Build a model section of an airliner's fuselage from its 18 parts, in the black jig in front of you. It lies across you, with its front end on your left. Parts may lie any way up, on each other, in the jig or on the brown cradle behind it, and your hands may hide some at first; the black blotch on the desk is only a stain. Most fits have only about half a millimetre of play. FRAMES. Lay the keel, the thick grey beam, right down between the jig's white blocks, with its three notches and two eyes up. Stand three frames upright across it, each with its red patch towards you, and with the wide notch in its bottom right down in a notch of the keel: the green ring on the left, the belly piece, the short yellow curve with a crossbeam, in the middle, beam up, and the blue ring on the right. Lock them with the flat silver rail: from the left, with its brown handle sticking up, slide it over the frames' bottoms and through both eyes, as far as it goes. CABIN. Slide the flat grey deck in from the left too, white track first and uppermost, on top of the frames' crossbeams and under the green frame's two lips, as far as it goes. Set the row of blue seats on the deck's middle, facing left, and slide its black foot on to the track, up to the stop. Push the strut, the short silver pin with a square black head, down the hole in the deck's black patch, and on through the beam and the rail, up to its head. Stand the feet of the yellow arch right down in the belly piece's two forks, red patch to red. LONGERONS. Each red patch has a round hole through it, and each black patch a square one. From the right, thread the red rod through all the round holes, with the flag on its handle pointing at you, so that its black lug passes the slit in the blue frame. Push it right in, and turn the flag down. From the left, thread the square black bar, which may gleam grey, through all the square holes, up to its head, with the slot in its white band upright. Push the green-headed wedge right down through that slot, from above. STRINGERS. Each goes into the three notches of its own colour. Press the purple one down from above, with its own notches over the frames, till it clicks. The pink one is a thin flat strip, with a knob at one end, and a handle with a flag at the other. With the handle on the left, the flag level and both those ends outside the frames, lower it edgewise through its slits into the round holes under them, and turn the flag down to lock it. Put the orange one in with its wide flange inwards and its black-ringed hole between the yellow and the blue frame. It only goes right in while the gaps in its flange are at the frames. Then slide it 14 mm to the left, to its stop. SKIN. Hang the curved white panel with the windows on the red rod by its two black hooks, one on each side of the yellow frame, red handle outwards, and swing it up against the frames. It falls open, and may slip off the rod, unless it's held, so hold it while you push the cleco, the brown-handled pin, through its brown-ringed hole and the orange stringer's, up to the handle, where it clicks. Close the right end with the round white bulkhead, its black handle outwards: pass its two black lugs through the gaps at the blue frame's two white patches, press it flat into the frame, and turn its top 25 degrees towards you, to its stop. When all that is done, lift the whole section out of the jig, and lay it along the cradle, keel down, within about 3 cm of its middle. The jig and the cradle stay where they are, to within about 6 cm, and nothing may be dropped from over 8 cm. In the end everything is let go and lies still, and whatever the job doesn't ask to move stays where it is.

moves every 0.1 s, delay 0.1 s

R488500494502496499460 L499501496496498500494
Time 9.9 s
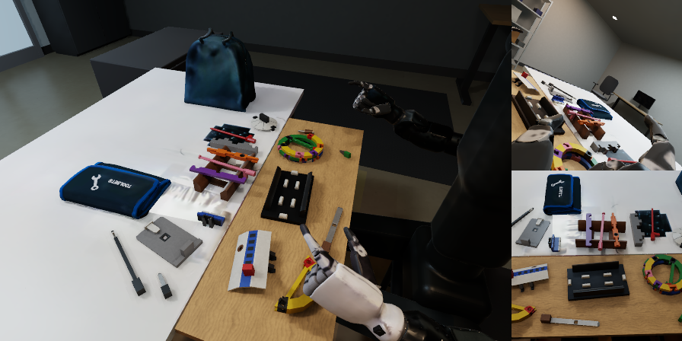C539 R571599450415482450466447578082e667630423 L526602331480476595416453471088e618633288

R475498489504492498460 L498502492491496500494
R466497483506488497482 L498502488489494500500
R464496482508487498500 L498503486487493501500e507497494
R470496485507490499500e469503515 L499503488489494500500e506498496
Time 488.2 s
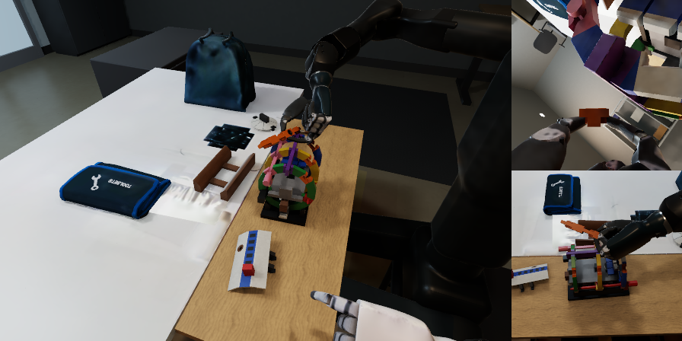C539 R517596396421524443559558443017e582551469 L521609304440549563429431486035e626621267

R531506499510483503490
R529507501510485503490
R526507502508487503490
R520505502506490502490
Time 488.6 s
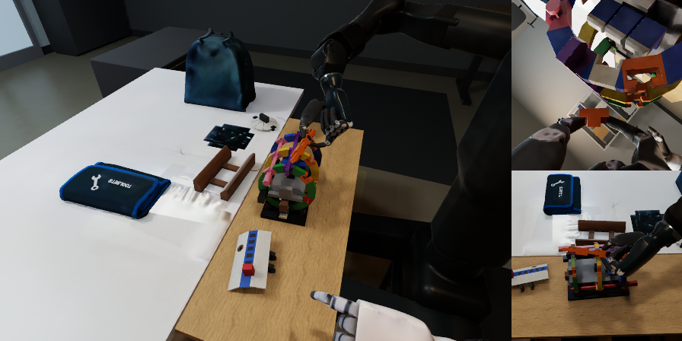C539 R528600396434529431566566465017e584547471 L521609304440549563429431486035e626621267

R516505503505492501490
R513504503504493501490
R511504502504494501490
R509503502503495501490
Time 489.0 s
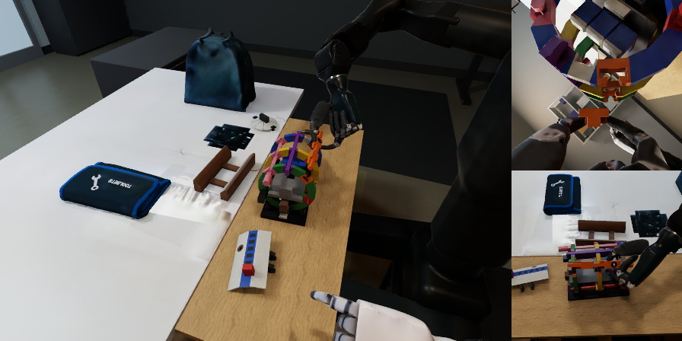C539 R533602397440533427568568475017e584546471 L521609304440549563429431486035e626621267

R508502501502496501490
R504503502502497501490e499494499
R502504503501497501490e498495497
R499505503502498501490
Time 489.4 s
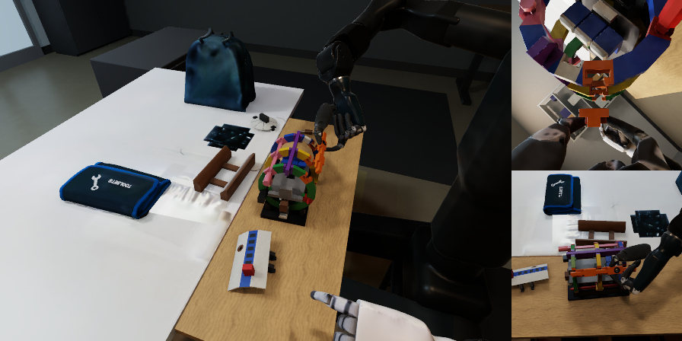C539 R536605397445535425570569481017e584545471 L521609304440549563429431486035e626621267

R497505503502499501490
R498502501
hold
hold
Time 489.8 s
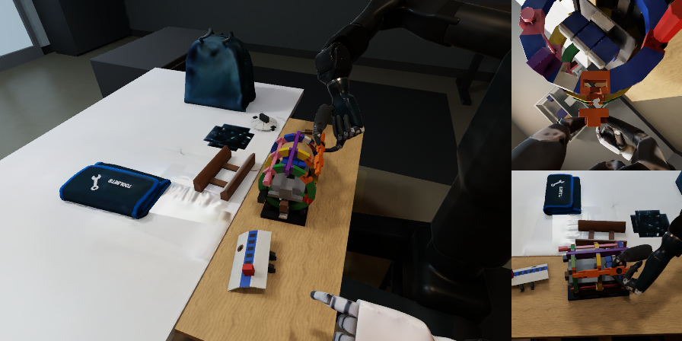C539 R536606399444536425569570482017e584545471 L521609304440549563429431486035e626621267

hold
R498500499
R497502500500501500490
R497502500
R497503500500502500490
R497503500
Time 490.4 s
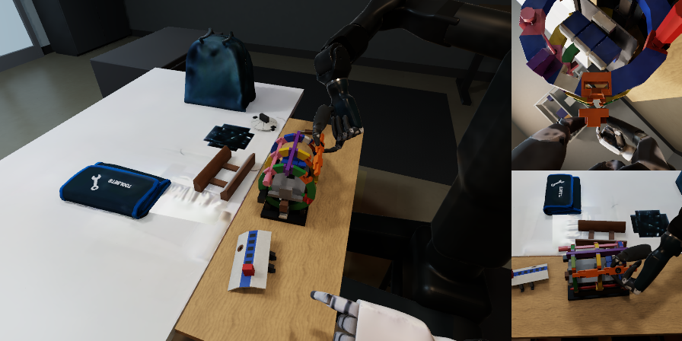C539 R535606398444536425569570482017e584545470 L521609304440549563429431486035e626621267

R497503500500502499490
R497503500
R498504501
R498504501
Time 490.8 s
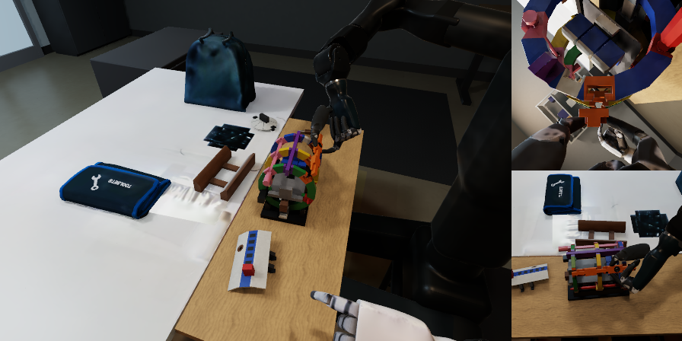C539 R534607398443536426569570482017e583545470 L521609304440549563429431486035e626621267

R498505501
R497505501
R498504501
R498503501
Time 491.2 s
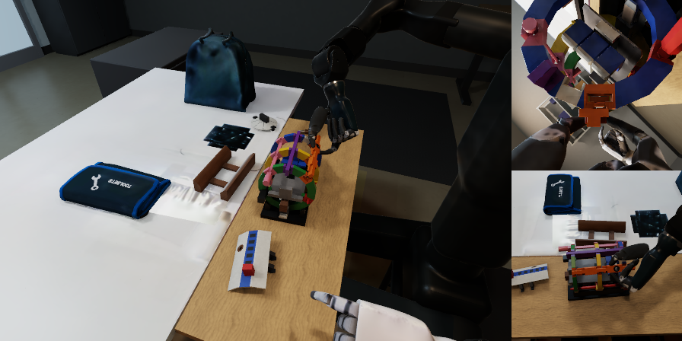C539 R532608398442536427568570481017e583546469 L521609304440549563429431486035e626621267

R499504501
R498505501
R497506502
R496507503
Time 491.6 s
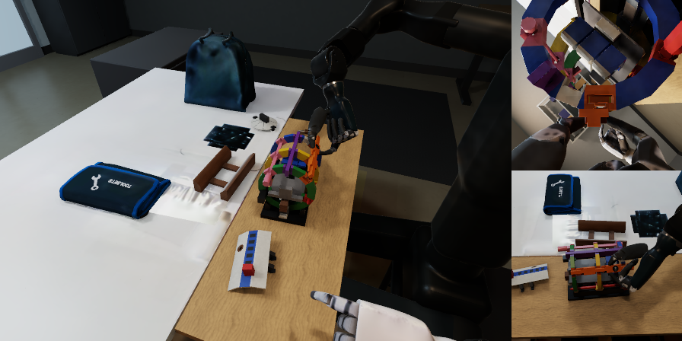C539 R532608398443535425569570481017e582547469 L521609304440549563429431486035e626621267

R500500500500500500490
R500500500
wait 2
R500499501
R500497501
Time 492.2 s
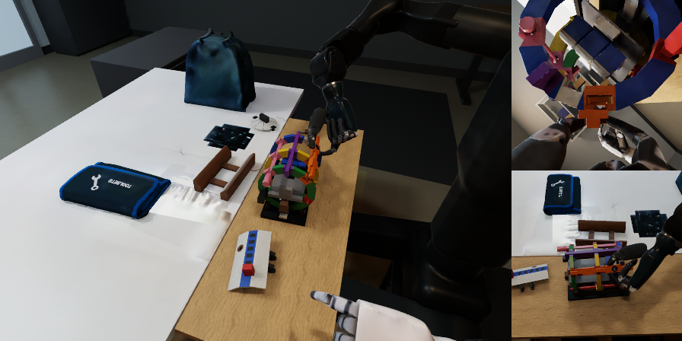C539 R532608397444535425569570481017e582547469 L521609304440549563429431486035e626621267

R501496501
R502495500
R502496500
R501497500
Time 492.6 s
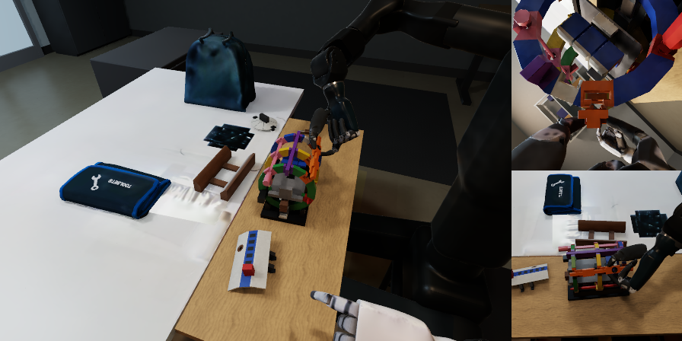C539 R533607397445536425569570482017e582547469 L521609304440549563429431486035e626621267

hold
hold
R499498501
R499498501
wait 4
R501502501
R501504503500502500490
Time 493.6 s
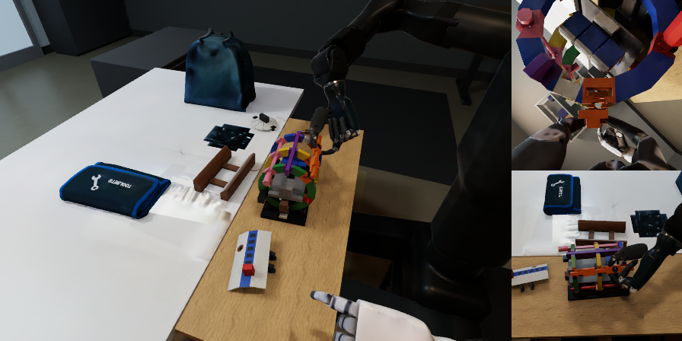C539 R533607397444536425569570482017e582546469 L521609304440549563429431486035e626621267

R502504503
R502503502501502500490
R501504501
R500504500
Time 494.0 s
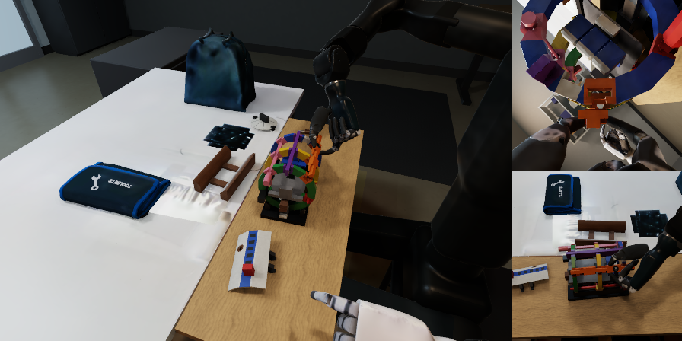C539 R533607398442535427568570480017e583546470 L521609304440549563429431486035e626621267

R499504500
R499505500
R498506501
R498506501
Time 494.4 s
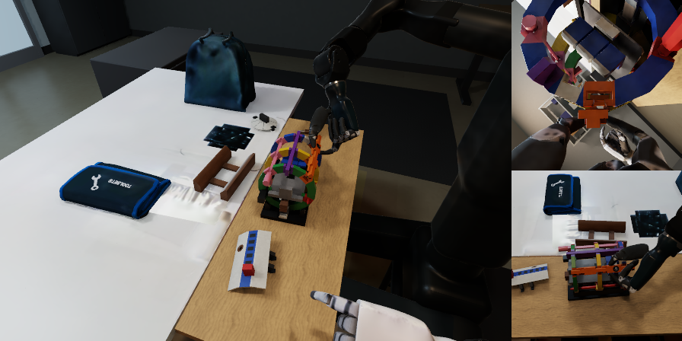C539 R532607398441535427568570479017e583546470 L521609304440549563429431486035e626621267

R498506502
R497507502
R496507503
R496508503
